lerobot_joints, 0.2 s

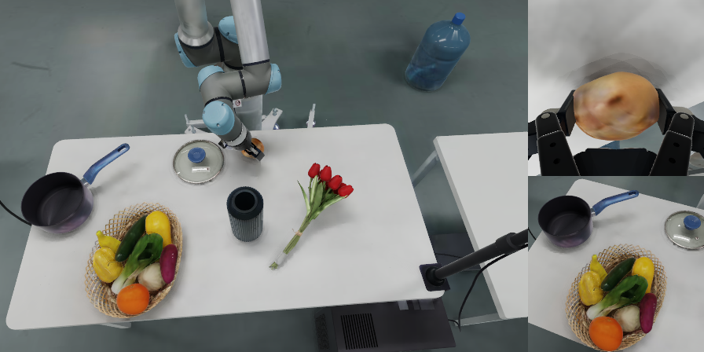R joints 130 -98 -131 -52 108 57, 312 195 22, -36 13 -92, -34 -94 0, 72. Camera 855 470 960, -44 -18 -88, -40 91 1
{"j1.pos": 129.7, "j2.pos": -98.4, "j3.pos": -131.1, "j4.pos": -52.0, "j5.pos": 108.3, "j6.pos": 57.2, "grip.pos": 82}

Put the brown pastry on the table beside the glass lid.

{"j1.pos": 129.5, "j2.pos": -98.9, "j3.pos": -130.9, "j4.pos": -52.1, "j5.pos": 108.4, "j6.pos": 57.0, "grip.pos": 100}
